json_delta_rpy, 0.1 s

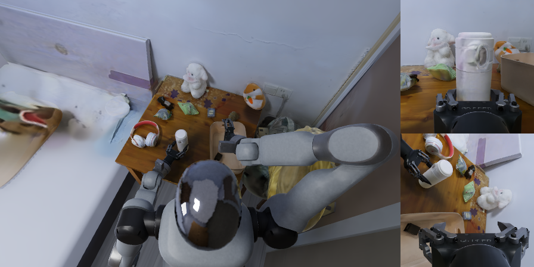R 437 -67 343, 70 29 -65, 70 -9 71, 101. L 507 135 82, 87 -46 -17, -47 -88 1, 66. Camera -113 9 1271, 50 2 -87, 2 -100 -1

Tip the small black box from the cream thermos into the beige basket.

{"right": {"grip": 1.00}, "left": {"position": {"x": 0.1, "y": 0.5, "z": -2.5}, "grip": 0.25}}
